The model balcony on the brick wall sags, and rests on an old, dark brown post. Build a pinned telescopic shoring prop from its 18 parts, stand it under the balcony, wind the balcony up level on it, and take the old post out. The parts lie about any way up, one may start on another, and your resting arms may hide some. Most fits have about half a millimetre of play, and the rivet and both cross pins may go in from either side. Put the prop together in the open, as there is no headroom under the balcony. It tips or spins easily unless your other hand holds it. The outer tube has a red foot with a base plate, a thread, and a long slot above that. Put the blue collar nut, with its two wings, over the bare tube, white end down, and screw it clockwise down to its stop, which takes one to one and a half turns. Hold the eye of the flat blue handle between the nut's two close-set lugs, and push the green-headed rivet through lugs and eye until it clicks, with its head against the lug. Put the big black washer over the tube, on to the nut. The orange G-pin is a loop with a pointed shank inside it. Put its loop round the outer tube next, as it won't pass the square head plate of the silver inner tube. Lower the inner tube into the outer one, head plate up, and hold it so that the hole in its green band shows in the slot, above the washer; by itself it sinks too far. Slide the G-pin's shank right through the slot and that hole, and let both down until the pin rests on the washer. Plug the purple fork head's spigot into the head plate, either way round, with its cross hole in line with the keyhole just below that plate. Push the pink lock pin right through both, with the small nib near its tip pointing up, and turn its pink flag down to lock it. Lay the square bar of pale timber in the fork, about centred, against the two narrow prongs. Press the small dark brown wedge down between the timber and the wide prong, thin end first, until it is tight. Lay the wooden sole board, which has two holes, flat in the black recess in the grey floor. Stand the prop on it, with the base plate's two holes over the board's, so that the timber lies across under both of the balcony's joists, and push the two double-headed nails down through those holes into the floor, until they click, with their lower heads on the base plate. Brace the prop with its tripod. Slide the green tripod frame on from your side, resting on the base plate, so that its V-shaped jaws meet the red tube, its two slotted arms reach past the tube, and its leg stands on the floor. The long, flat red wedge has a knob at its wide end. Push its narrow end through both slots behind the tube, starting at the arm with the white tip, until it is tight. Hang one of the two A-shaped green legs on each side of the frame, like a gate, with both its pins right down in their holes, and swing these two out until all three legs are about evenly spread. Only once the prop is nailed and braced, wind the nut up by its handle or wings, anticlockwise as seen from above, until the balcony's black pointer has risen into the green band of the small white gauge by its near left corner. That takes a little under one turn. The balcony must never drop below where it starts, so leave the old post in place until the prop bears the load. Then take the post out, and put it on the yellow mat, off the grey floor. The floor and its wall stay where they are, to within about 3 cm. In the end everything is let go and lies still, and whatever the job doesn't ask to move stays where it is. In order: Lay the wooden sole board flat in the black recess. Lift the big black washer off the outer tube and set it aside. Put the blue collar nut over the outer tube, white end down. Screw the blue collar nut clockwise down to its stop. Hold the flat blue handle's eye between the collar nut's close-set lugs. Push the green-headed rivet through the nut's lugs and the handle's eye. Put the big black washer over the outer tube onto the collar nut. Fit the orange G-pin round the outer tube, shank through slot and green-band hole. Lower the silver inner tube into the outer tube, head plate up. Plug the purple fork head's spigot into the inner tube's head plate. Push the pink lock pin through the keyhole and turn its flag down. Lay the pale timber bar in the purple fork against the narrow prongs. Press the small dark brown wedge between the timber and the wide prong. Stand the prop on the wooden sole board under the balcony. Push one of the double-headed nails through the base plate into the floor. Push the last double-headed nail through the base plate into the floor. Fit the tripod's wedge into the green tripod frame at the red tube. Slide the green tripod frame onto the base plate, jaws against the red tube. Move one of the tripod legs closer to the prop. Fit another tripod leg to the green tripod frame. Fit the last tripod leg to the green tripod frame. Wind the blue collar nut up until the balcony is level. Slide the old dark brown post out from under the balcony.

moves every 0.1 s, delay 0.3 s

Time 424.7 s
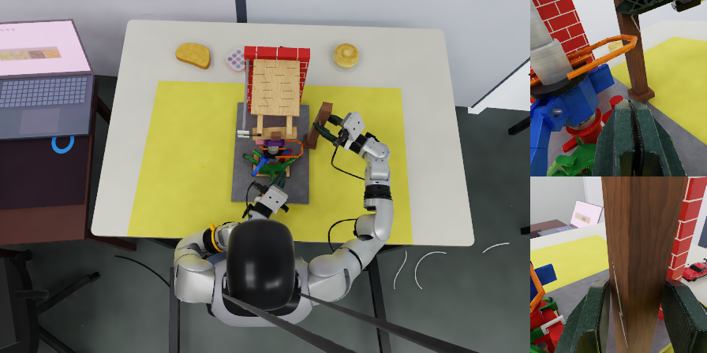C573 R539711358421509561561500579032e569707284 L517722324548509587583527451000e455732275

R516497498502504502490
R514496498503504502490
R515497498503504501490
R513497498502504501490
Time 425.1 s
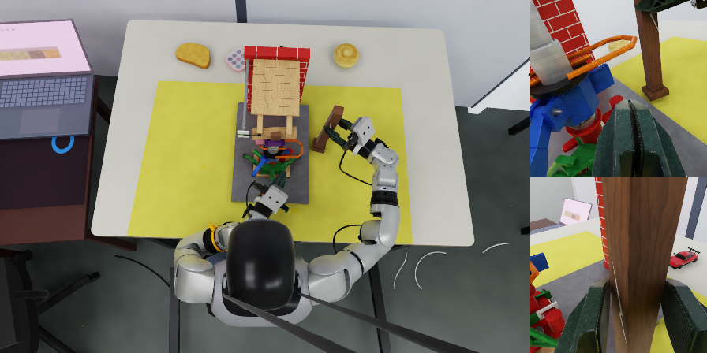C573 R545712356425511565566502575032e571707281 L517722324548509587583527451000e455732275

R513495499503504501490
R513496499503504501490
R511495499503503501490
R510494499502502501490
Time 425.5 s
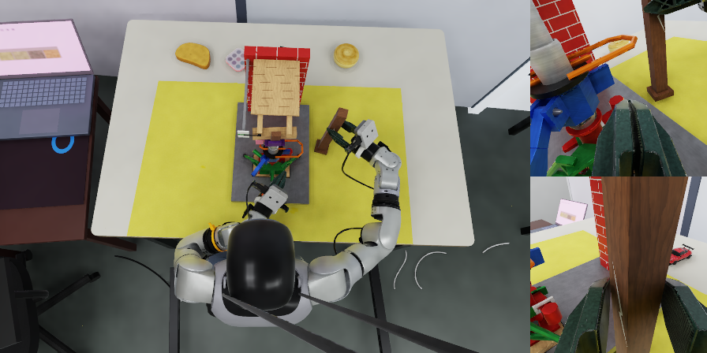C573 R548714356427510567568502573032e572708280 L517722324548509587583527451000e455732275

R508494500
R507494500
R507495500
R506495500
